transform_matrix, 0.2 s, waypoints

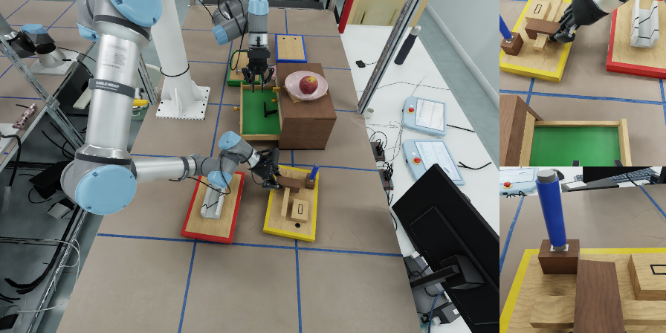R 525 -565 92, 68 -7 -73, -13 -99 -3, 43. L 410 -225 289, 3 -44 -90, -100 -7 0, 35. Camera 415 -1131 1006, -2 57 -82, 100 5 1
right matrix: 0.724 -0.134 0.677 0.525 -0.116 -0.991 -0.072 -0.565 0.680 -0.027 -0.733 0.092; gripper: 0.043
left matrix: 0.058 -0.998 0.032 0.410 -0.895 -0.066 -0.440 -0.225 0.442 -0.003 -0.897 0.289; gripper: 0.035

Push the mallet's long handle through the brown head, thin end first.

right matrix: 0.720 -0.134 0.681 0.525 -0.116 -0.991 -0.073 -0.565 0.684 -0.027 -0.729 0.084; gripper: 0.002
left matrix: 0.058 -0.998 0.032 0.410 -0.895 -0.066 -0.440 -0.225 0.441 -0.003 -0.897 0.289
